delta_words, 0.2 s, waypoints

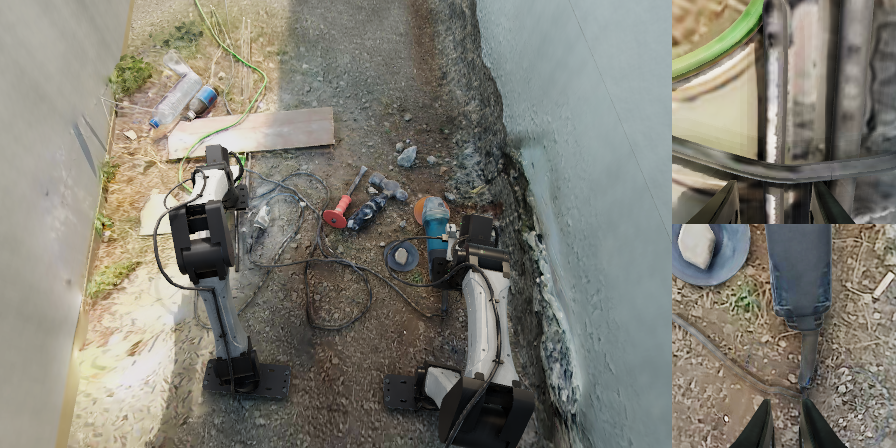R 263 850 320, 2 97 25, 100 0 -8, 15. L -286 981 590, -3 97 24, 99 0 12, 35. Camera 1001, 1 88 48, 100 -1 0

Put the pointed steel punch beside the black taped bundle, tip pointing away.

R left 1 down 1 near 1 tipaway 0 close 1 L up 50 tipaway 1 open 1
